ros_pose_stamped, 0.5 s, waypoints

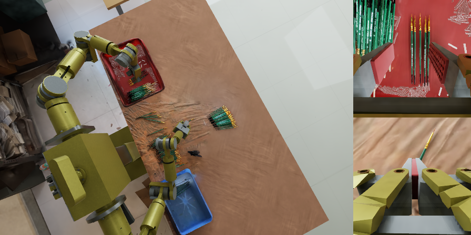R 520 0 22, 39 21 -89, 47 -88 0, 0. L 348 433 92, -21 -2 -98, -11 99 1, 48. Camera 426 -26 1287, 4 7 -100, 89 -46 0
right_pose: {position: {x: 0.5198, y: -0.0005, z: 0.0221}, orientation: {x: -0.944, y: -0.237, z: -0.223, w: 0.057}}
right_gripper: {position: 0.0000}
left_pose: {position: {x: 0.3476, y: 0.4333, z: 0.0923}, orientation: {x: 0.056, y: -0.993, z: 0.003, w: 0.104}}
left_gripper: {position: 0.0481}

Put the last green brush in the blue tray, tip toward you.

right_pose: {position: {x: 0.5232, y: -0.0192, z: 0.0209}, orientation: {x: -0.944, y: -0.236, z: -0.223, w: 0.058}}
left_pose: {position: {x: 0.3487, y: 0.4345, z: 0.1117}, orientation: {x: 0.057, y: -0.993, z: 0.003, w: 0.103}}
left_gripper: {position: 0.0510}
